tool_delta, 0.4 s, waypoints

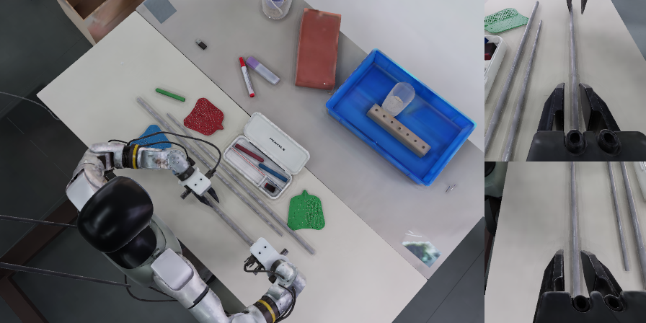R 49 1394 100, -46 78 43, 70 1 71, 19. L -73 1398 235, 62 51 -60, -69 -1 -72, 16. Camera 1431, 1 97 25, 100 -1 0

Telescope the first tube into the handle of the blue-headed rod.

R495501495498499502501 L504505503498501501499
